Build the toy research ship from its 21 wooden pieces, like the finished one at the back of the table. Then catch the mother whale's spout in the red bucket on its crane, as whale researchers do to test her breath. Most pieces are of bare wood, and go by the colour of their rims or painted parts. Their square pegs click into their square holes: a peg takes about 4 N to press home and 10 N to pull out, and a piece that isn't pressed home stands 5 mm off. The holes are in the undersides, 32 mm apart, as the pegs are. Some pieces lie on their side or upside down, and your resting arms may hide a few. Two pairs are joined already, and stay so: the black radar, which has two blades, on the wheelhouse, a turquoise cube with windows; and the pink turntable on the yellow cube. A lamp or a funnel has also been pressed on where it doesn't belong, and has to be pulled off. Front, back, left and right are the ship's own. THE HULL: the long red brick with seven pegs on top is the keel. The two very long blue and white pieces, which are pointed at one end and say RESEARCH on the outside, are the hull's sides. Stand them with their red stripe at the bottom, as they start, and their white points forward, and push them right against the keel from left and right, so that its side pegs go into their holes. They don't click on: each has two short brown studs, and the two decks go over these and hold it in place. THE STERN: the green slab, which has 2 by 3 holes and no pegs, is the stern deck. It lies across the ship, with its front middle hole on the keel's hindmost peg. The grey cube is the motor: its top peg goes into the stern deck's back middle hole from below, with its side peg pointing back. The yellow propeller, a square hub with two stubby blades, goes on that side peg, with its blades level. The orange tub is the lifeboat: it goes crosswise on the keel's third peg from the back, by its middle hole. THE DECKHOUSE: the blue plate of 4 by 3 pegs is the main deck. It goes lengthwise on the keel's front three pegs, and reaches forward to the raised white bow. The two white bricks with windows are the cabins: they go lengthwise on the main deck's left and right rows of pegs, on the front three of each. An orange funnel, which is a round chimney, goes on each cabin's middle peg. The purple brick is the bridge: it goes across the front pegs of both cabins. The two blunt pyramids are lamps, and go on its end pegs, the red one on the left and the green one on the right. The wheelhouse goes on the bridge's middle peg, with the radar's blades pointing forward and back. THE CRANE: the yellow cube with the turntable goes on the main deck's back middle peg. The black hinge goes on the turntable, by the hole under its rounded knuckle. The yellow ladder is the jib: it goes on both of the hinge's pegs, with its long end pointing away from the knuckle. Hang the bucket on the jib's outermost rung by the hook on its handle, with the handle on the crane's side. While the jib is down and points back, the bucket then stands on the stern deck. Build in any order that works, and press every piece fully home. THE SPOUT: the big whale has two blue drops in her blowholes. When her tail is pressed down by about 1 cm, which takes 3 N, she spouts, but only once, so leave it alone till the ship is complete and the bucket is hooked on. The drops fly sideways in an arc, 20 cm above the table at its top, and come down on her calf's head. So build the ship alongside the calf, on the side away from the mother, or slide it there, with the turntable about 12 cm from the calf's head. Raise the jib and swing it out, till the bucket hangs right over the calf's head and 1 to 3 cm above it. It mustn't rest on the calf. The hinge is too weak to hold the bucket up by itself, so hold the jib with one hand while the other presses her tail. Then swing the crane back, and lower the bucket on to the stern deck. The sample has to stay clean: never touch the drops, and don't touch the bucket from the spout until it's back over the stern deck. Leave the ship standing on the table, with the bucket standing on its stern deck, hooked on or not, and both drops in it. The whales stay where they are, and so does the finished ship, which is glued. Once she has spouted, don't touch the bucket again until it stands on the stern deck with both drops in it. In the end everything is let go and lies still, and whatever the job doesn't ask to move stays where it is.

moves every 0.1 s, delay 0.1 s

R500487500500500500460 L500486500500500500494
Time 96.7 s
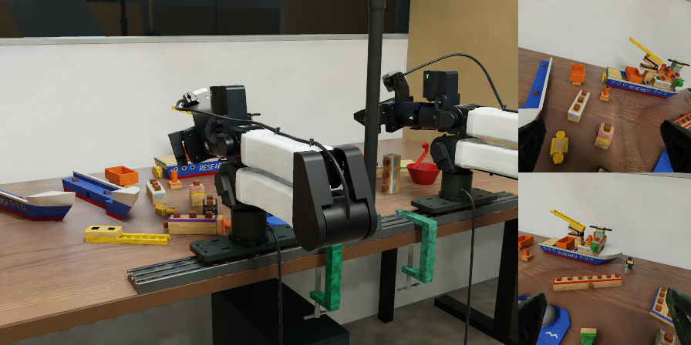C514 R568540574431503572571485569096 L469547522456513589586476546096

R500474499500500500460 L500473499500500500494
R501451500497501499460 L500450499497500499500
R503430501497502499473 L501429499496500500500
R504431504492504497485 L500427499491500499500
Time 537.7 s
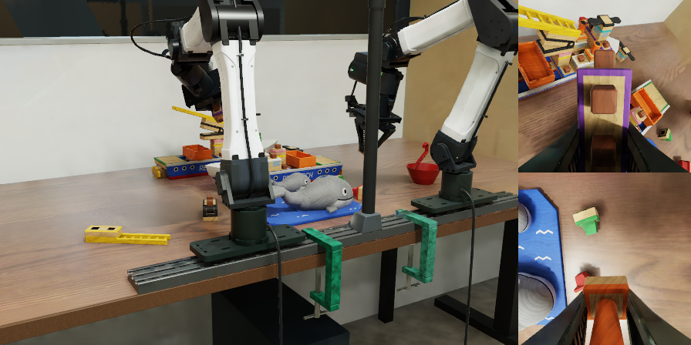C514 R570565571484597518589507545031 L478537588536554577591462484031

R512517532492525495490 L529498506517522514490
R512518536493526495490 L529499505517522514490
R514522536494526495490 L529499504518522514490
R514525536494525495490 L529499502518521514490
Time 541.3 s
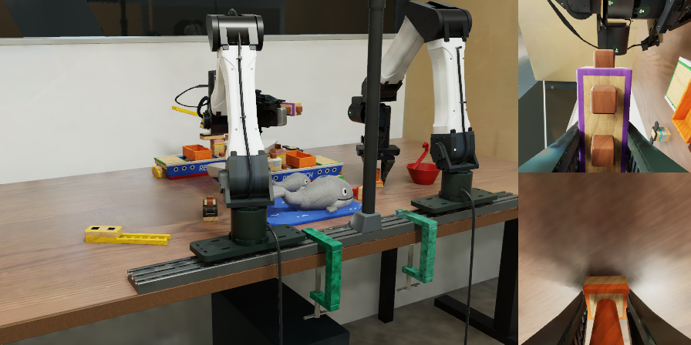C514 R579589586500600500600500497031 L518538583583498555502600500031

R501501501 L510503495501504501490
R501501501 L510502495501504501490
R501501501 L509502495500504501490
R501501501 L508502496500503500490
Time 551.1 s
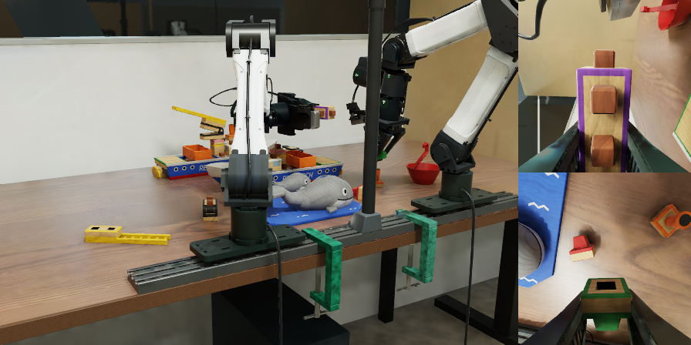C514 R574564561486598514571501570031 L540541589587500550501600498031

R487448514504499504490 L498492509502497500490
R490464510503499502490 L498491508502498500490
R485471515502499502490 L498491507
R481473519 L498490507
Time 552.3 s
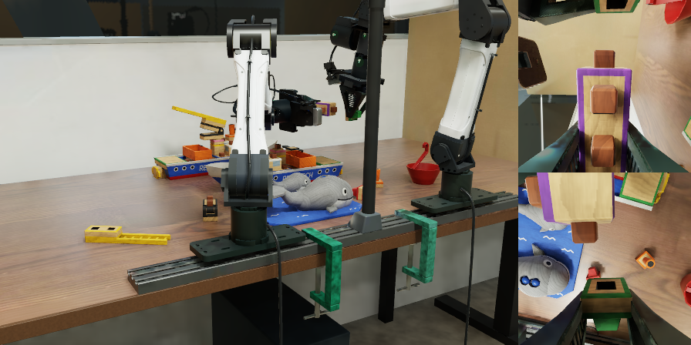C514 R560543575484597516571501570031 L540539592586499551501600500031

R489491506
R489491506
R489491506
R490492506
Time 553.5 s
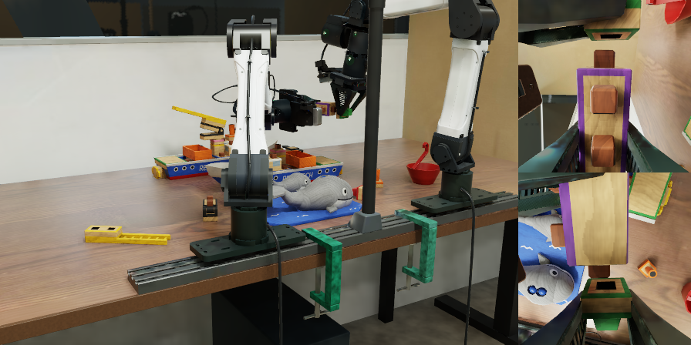C514 R555542577483597515571501570031 L540539592586499551501600500031

R500496501
R500497501
R501498501
hold
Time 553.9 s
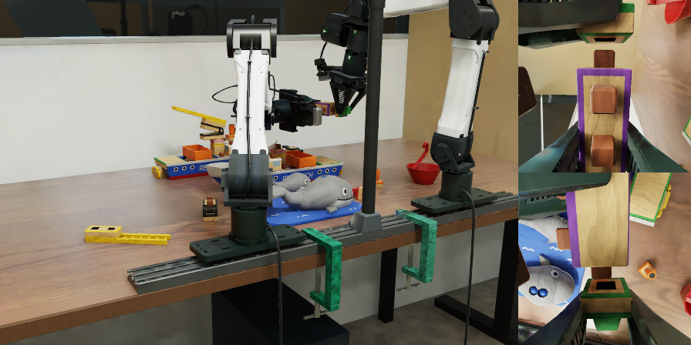C514 R555541577483597517571500571031 L540539592586499551501600500031

hold
R499500500
R497500500
R496500500
R496501500500499501490
R497502500
R498502500
R499502499
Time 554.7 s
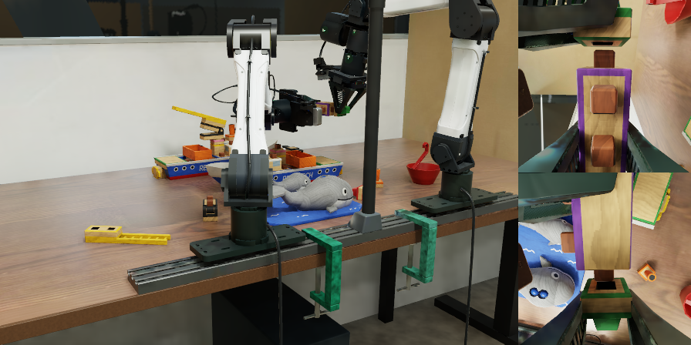C514 R554541578482597517570500571031 L540539592586499551501600500031

R499502499
R499502499
R499502499
R499502499
R499502499
R499502499
R500502500
R500502500
R500502500
R500502500
R500502500
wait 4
R500502499
R500502499
R500502498
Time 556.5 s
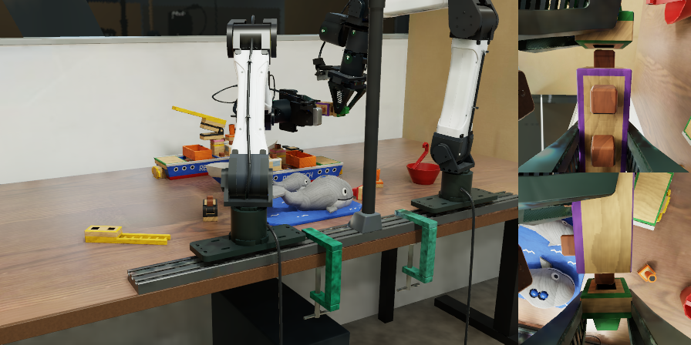C514 R554541578482597517570500571031 L540539592586499551501600500031

R500502498
R500502498
R501502499
R501502499
R501502499
R501502499
R501502499
hold
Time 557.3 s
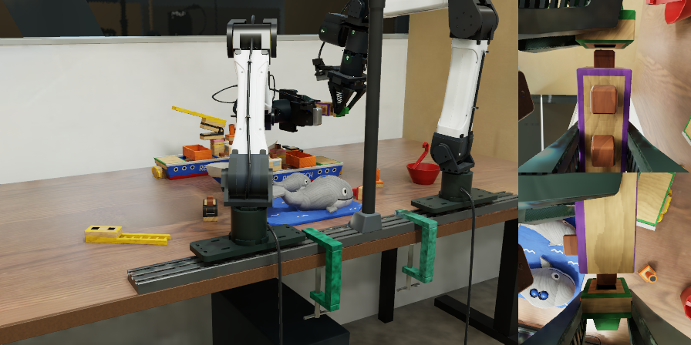C514 R554541578482597517570500571031 L540539592586499551501600500031

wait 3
R499500501
R499500501
R498499502501499501490
R497499503
R497499502
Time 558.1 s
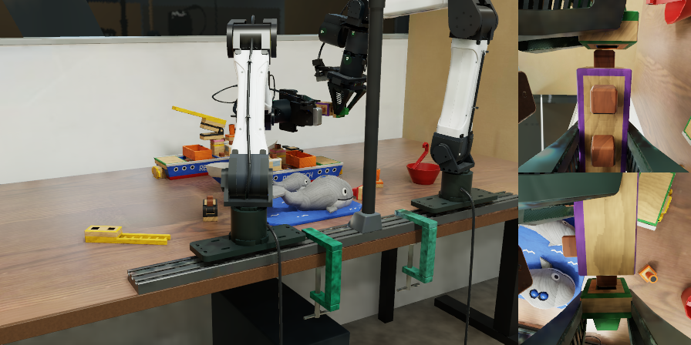C514 R553542578482597518570500571031 L540539592586499551501600500031

R498499502501499501490
R497498503
R497498503
R497498503502499501490
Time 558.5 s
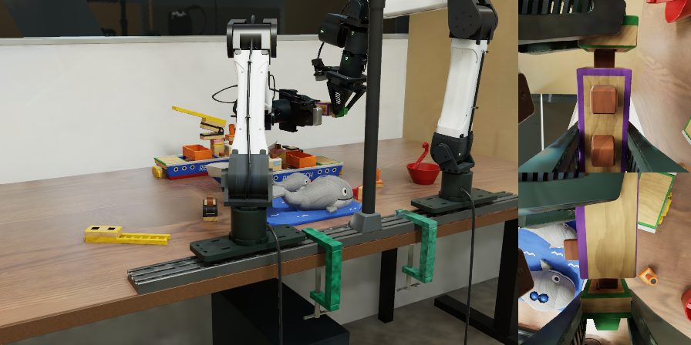C514 R553542578481597518570500571031 L540539592586499552501600500031

R496497504
R496497504
R497497503
R497497503
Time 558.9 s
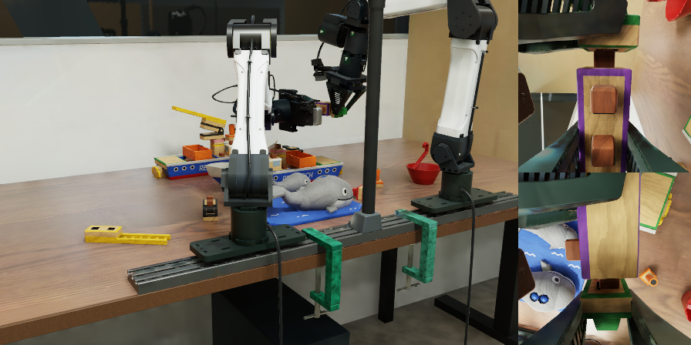C514 R552542579481596518570500571031 L540539592585499553501600500031

R497497503
R497497503
R497497503
R497497503
R497497503
R498497502 L501500498
R498497502 L501500498
R498497502 L501500498
R498497502 L501500498
R499497502 L501500498
R499497502 L502500498
R499497501 L502500498
R499497501 L502500498
R499497501 L502500498
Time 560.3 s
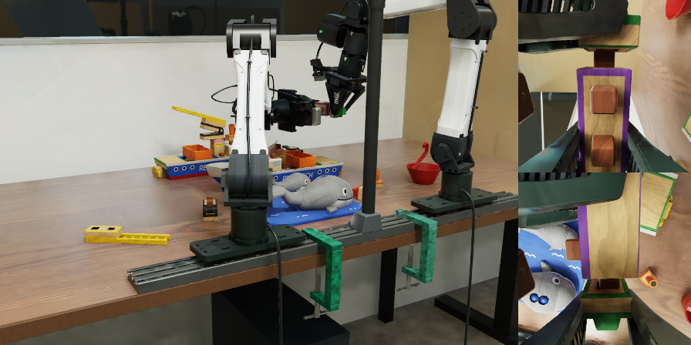C514 R552542579481596518569500572031 L539539593585499553501600500031

R499497501 L502500498
R500498501 L502500498
L503500498
L503500498
R500500503 L503501498
R500501505 L503500498
R500501505 L502500498
R501501505500501500490 L502500498
R501501505 L503500498
R502501506500502500490 L503500498
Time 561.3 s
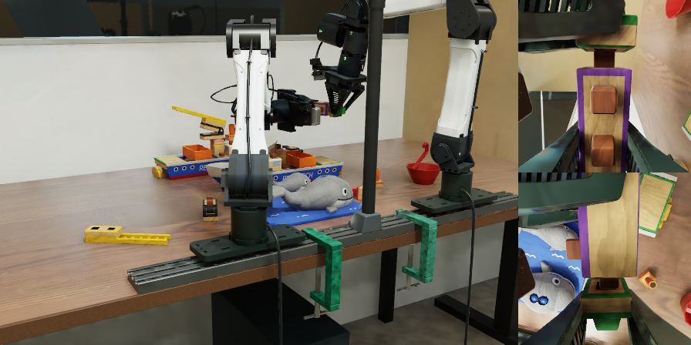C514 R552542579480596519569500572031 L539539593585499553501600500031

R502501506 L503501498
R502501506 L503500497
R502501506 L503501497
R502501506 L504501497
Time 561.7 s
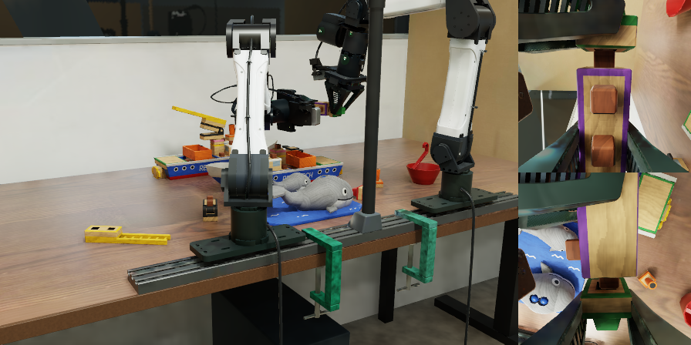C514 R552542579480596518569500572031 L539539593584499554501600500031

R501501505501502501490 L504501497
R499501504 L504500496
R498501504501501501490 L504501496
R497501503 L504501496
R497501503 L504501496
R497501503501501501490 L504501496
R497501503 L504501496
R497501503 L504501496
R497501503 L504500496
R497501503 L504501496
R497501503 L504501496
R497501503 L504501496
R497501503 L504501496
R497501503 L504501496
R498501502 L504500496
R499501501 L504500496
R500501501 L504501496
R501501501 L504500496
R501501502 L504500496
R501501502 L504501496
R501501502 L504501496
R501501502 L504501496
R501501502 L504500496
R501501502 L504501496
R501501502 L504501496
R501501502 L504500496
R501501502 L504501496
R501501501 L504501496
R501501501 L504501496
R501501502 L504501496
R503501501500501500490 L504501496
R504501499 L504501496
R504501498499501499490 L504501496
R505501497 L504501496
R506500497 L504501496
R506500497 L503501497
R506500498 L503501498
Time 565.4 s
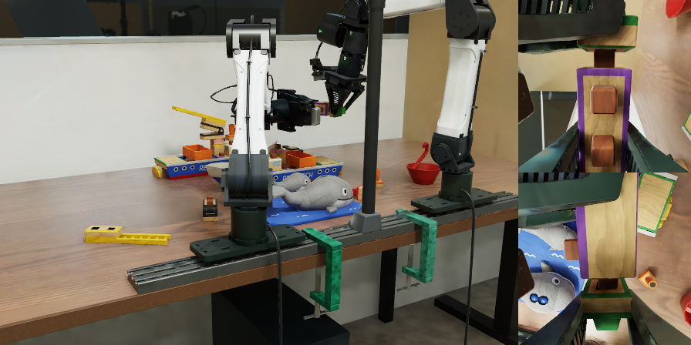C514 R552542579481596518569500572031 L539539593585499553501600500031

R505500498 L502501498
R505500498 L502501498
R505500498 L502501498
R505500498 L502501499
R505500498 L502501498
R505500498 L502501498
R505500498 L502501499
R505500498 L502501499
R505500498 L502501498
R505500498 L502501498
R506500498 L502500499
R506500498 L502501499
R506500498 L502500499
R506500498 L502500499
R506500498 L502501499
R506500498 L502501499
R505500498 L502501499
R505500497 L502501499
R505500497 L502501499
R505500498 L502500499
R506500498 L502501499
R506500498 L502501499
R506500498 L502500499
R505500498 L502501499
R505500498 L502501499
R505500497 L502501499
R505500498 L502501499
R506499498 L502501499
R507497498 L502501499
R507496497 L502501499
R506495497501502501490
R505494498
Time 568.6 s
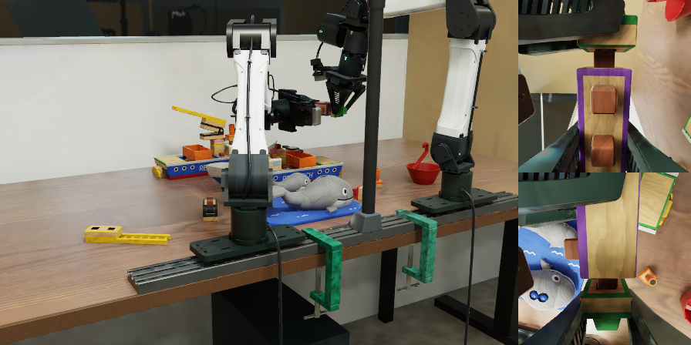C514 R553542579481597517569500572031 L540539592585499552501600500031

R506493498
R506494498 L494501505499496500490
R505494498 L493501505499496500490
R505494498 L493501505499496500490
R505494498 L494501505499496500490
R505494499 L494501505500496500490
R504495499 L494501504500497500490
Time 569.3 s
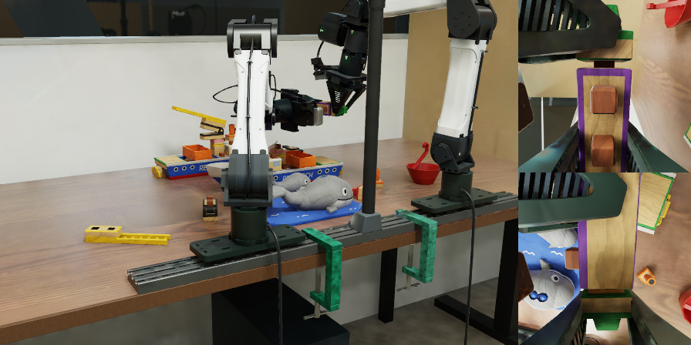C514 R553541579482597518569500572031 L541539591587499550501600501031

R503496500 L494501504500497500490
R501498501 L495501504
R500499502 L495501503
R499500503 L495501503
R498501503 L495501503
R498502504 L496501502
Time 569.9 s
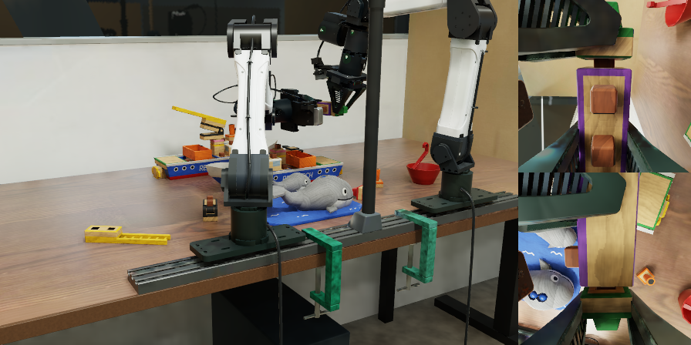C514 R553541579482597519569499572031 L541539592586499551501600501031

R498502503 L498502501
R498502502 L499502501
R499502502 L499502500
R499502502 L499502500
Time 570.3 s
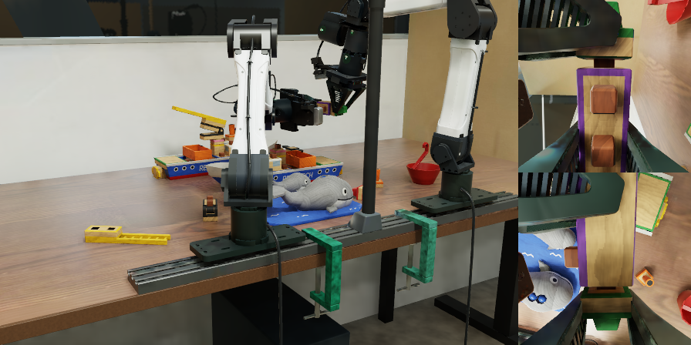C514 R553541579481596519569499572031 L541539592586499551501600501031

R499502502 L499502500
R499502501
R499502501 L500502499
L500502499
hold
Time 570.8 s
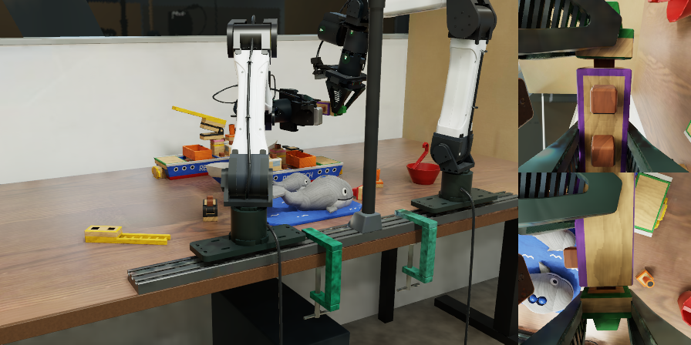C514 R552541580481596519570499572031 L541539592585499552501600501031

hold
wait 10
R498500504501500501490 L504501497499502500490
R495499508501500503490 L506501496499503500490
R494497510502500503490 L508501494499504500490
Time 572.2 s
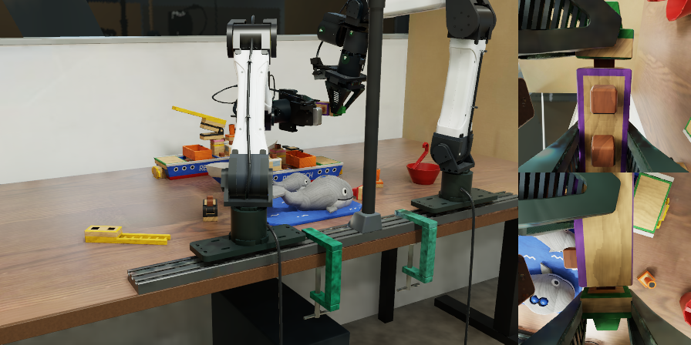C514 R551541580479596518570501571031 L540539592585499553501600500031

R493495510503500503490 L514500490500506500490
R492492511505500504490 L518500487500508500490
R490490513506500505490 L521500484500510500490
R489489514506500505490 L524500482500511500490
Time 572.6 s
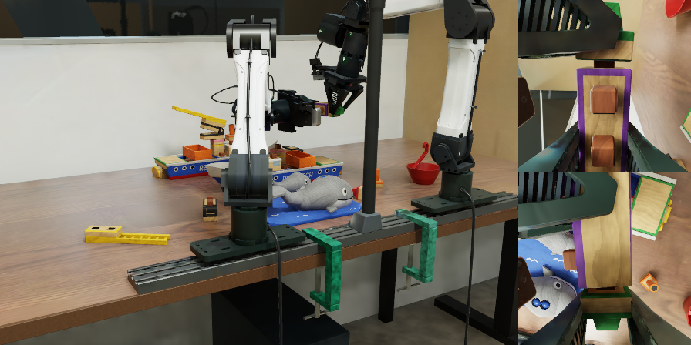C514 R551542581479596518570502571031 L539539593584499554501600500031

R488488514506500505490 L527500480500513500490
R489488513507499505490 L527500479500513500490
R490488513508498505490 L527500479500514500490
R490488512506498505490 L528500478500514500490
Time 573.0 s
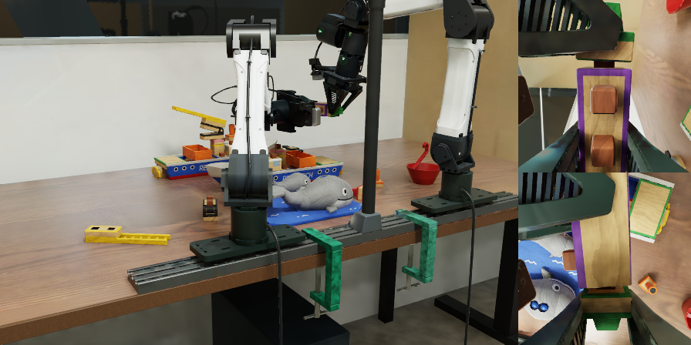C514 R551542582479596519570501571031 L539540594583499556501600499031

R491489511503498505490 L528500477500515500490
R491488511504501504490 L529500477500515501490
R490488510505503503490 L529500477500515501490
R491487510505503505490 L529499476501516500490
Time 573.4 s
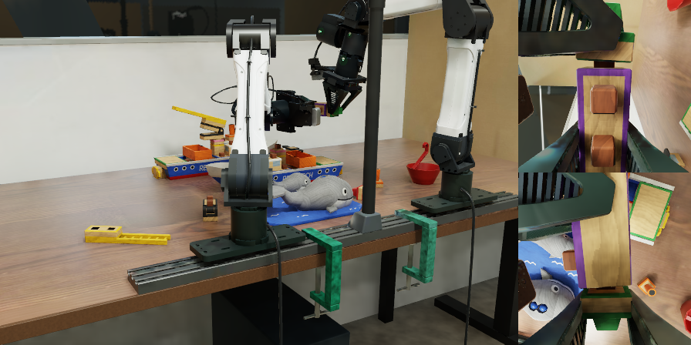C514 R550542582478596519570502572031 L538540594582500557501600499031

R491486509506502508490 L529498476501516500490
R491486509506500507490 L530498476501516500490
R491487509506499505490 L530498476501516500490
R492487509506500504490 L530498475501516500490
R492487509506502504490 L530498475501516500490
R492487509506501505490 L530498476501516500490
R491487508505501505490 L530498475501516500490
R495489504503501504490 L524498480502514500490
R499492501502501502490 L518497484502511500490
R502494498501501500490 L513497488502509500490
R505496495499501499490 L509496491502507500490
R506496495 L507496493502506500490
R506497494499501498490 L504495496502504500490
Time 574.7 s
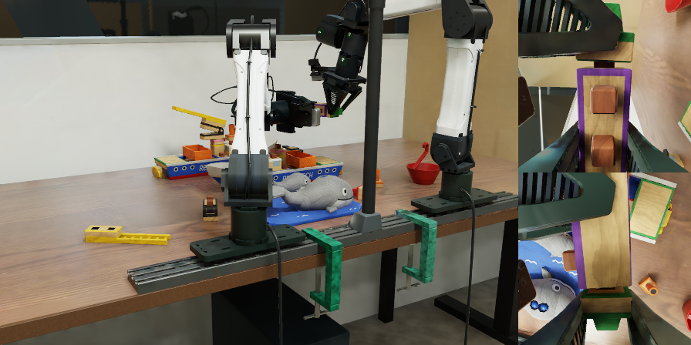C514 R550542582478596518570502572031 L538540594583500556501600499031

R508498494 L501495499502502500490
R509498493499501497490 L498495501502501500490
R508498494499501497490 L498494501
R508498495 L499494501
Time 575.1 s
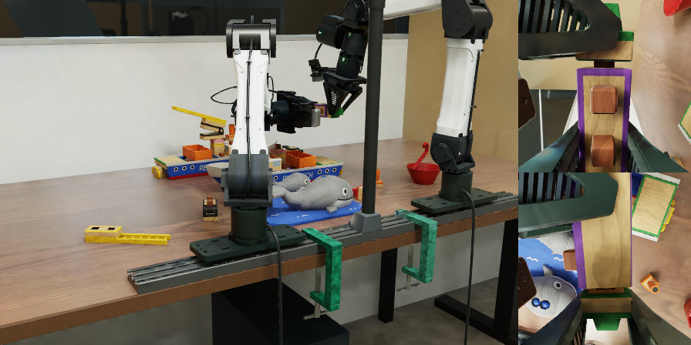C514 R551543581479596516569503572031 L539540593584500554500600499031

R506497498501501498490 L502494500
R504496500502501499490 L504494498502502499490
R503495501 L506495497501503499490
R503495501502501500490 L505495497
R503495501 L505495497
R503495501 L505495497
R503495501 L505495497
R503495501 L505495497
R503495501 L505495497
R503495501 L504495498
R503496501 L504496498
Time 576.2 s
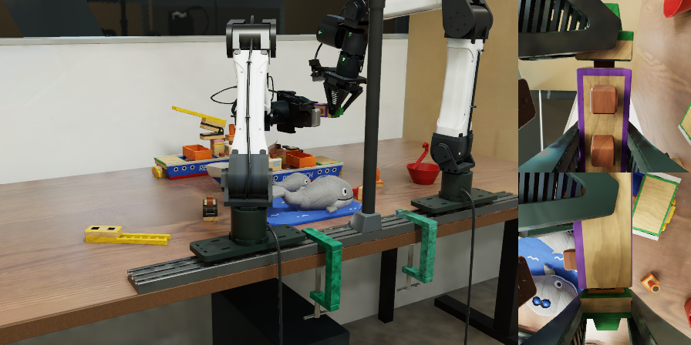C514 R551542581479596516569503572031 L539540593584500554501600499031

R502497501 L504496498
R502497501 L503497498
R501498502 L502498498
R501498502 L502498498
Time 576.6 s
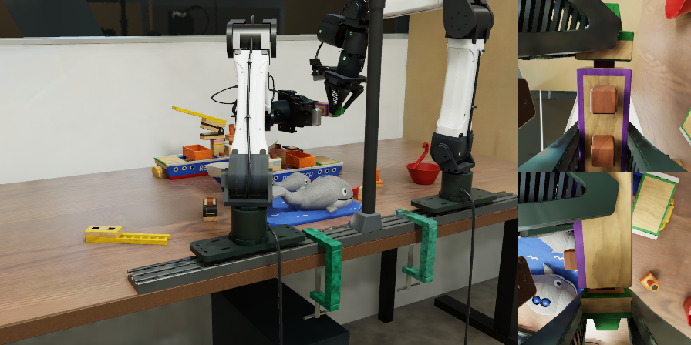C514 R551542580479596516570503572031 L540540593584499554501600499031

R500498502 L502498499
R500498502 L502498499
R497499502502500500490 L507497497501503500490
R494500501502499501490 L512496495501504500490
R491500502502498502490 L518495492501506500490
R487499504503497503490 L523495489501508500490
R484497507504497504490 L527495485501510500490
R481495510505497506490 L532496481501512500490
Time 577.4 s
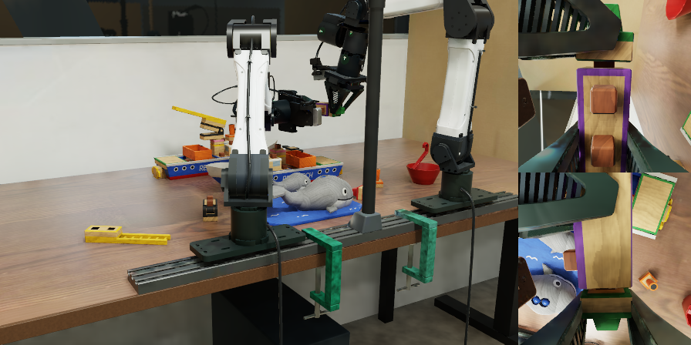C514 R551542581479596517570502571031 L540539593584499554502600499031

R478492513507497507490 L534497478500514500490
R475490514508497509490 L538499474498517500490
R475490513507496509490 L541498470500519501490
R475491511506495509490 L545497466501521501490
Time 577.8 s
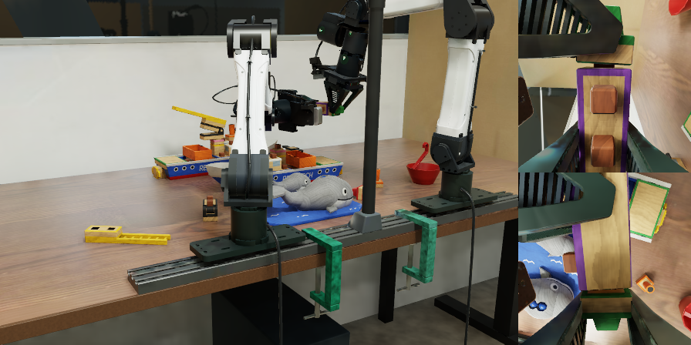C514 R551541582479596520570500571031 L539539594583499556502600499031

R476493510505496508490 L544496467502521501490
R478494509504497508490 L542495468503520502490
R477493511505498508490 L542497469501519501490
R477491512505498509490 L541498470500519501490
R477491512505498508490 L542499469500520501490
R477491512506497508490 L543500468499520501490
R475491510505497509490 L543498468501520501490
R475492509504497509490 L543495468502520501490
R475491510505497509490 L543497468501520501490
R476492511505497509490 L543498468500520501490
R476492511505497509490 L543498468500520501490
R476492511505497509490 L543498468501520501490
R476491510505497509490 L543498468501520501490
R476492510505497509490 L543498468500520501490
R476492510505497509490 L543498468500520501490
R476492510505497509490 L543498468500520501490
R476492510505497509490 L543498468500520501490
R476492510505497509490 L543498468500520501490
R477494508504496508490 L544494466502521501490
R477497507503495507490 L546489465504522501490
R477499506502495506490 L546486464505523501490
R477500505502494506490 L547484463506524501490
R477500505502494506490 L547484463506524501490
R477500505502494506490 L547484463505523501490
R476499506503495507490 L547486463504523501490
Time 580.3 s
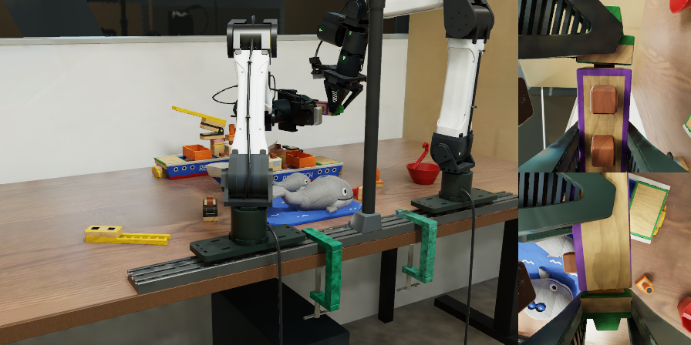C514 R551541582479596520570500572031 L539539594583499556502600500031

R475497507503495507490 L546487463503523500490
R476499505502494507490 L547486462504524501490
R476500504502493506490 L548485461505525501490
R478502503501494505490 L547483462506524501490
R480503503501495505490 L546482463507523501490
R479502505501496506490 L545484465505522501490
R478500506502497506490 L544485466504522501490
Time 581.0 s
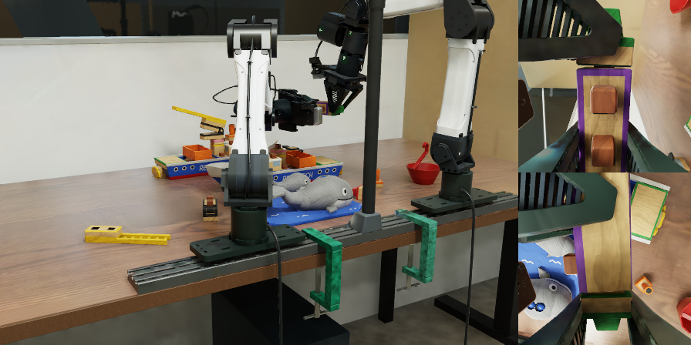C514 R551541582479596520569500572031 L540539594583498556502600501031

R478501506502496506490 L545487465503522501490
R478501506502495506490 L546488464502523501490
R477501505501495506490 L545485464504523501490
R476501503500495507490 L545482464506523501490
R476501503500495507490 L545482464506523501490
R477501504501495507490 L545484464505523501490
R478501506502496506490 L545486464503523501490
R478501505502496506490 L545486464502523500490
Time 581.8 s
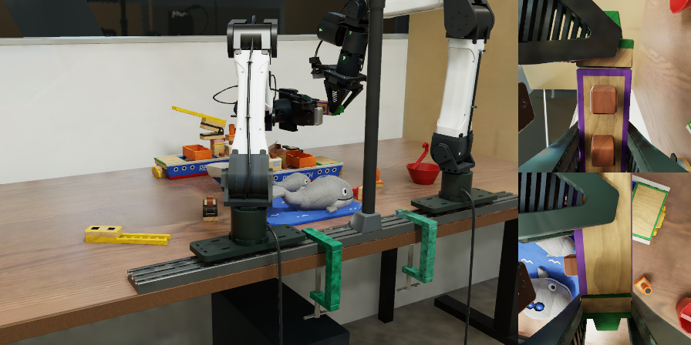C514 R551541582479596521569499573031 L540538593583498555501600503031

R478501505501496506490 L544486464502523500490
R477501505501496506490 L544486464502523500490
R477500505501496507490 L544486464502522500490
R477500505501496507490 L545486464502522500490
R477501505501496507490 L544486464502522500490
R478501505501496506490 L544486464502523500490
R478501505501497506490 L544486464502523500490
R481500505501497505490 L538489470501519500490
R485501504501498505490 L532491475501516500490
R488500503501499504490 L526493480501513500490
R491500503500499503490 L520494485500510500490
R493501502 L515496489500507500490
R495500501500500502490 L510498493500505500490
R497500501 L507499495500503500490
R498500500 L504500497500502500490
R501502498499500500490 L500499500500500500490
R503504496498500499490 L496499503500498500490
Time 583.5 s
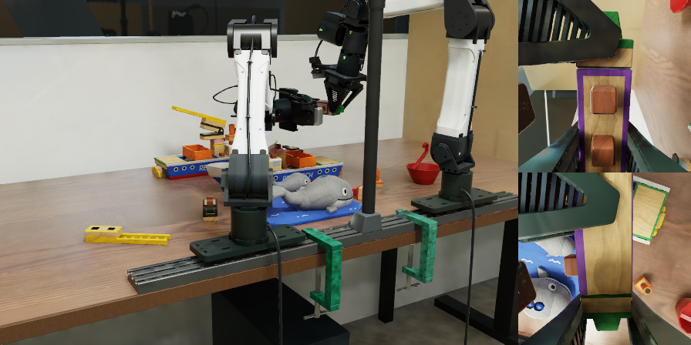C514 R551541582479596521568499573031 L540538593583498555501600503031

R505505494497500498490 L494499504
R505505494497500498490 L494499504
R504505495497501498490 L493499505
R504505496497501498490 L493499505500497500490
R504505496498500498490 L493499506500496501490
R503506496 L492499506501496501490
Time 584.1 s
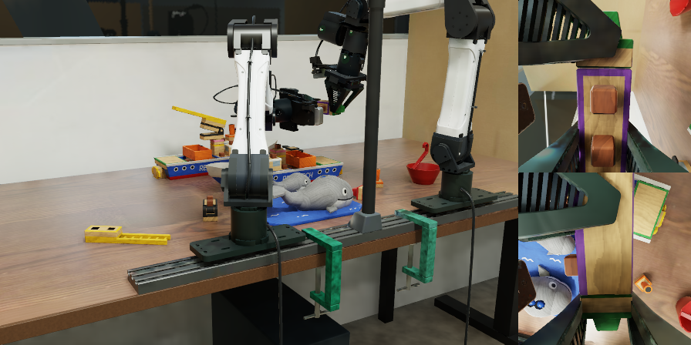C514 R552541582479596520568499573031 L540538593584498554501600503031

R502505498498500499490 L495499504501497501490
R500504500499500500490 L497499503500498501490
R499503501 L500499501500499501490
R497502502500500501490 L501499500500500501490
R496501503501500502490 L504500498500501500490
R496501503 L503500498
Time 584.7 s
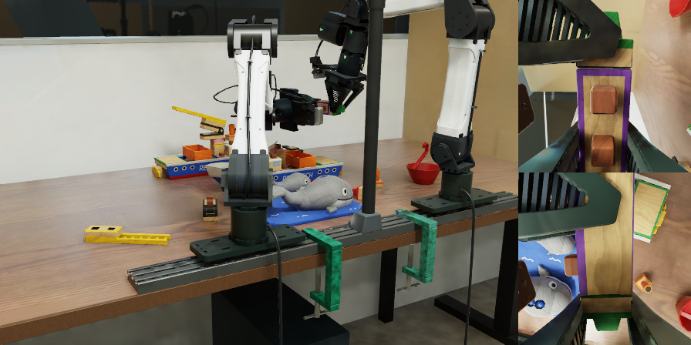C514 R552541582480596520569499573031 L541538593584498554501600502031

R496501503 L503500499
R496501503 L503500499
R496501503 L503500499
R496501503 L503500499
R496501503 L503500499
R496501503 L503500499
R497501503 L503500499
R497501503501500501518 L503500499
R497501503501500501518 L503500499
R499502500500500500511 L502500499
R500504494497498499500 L499500503
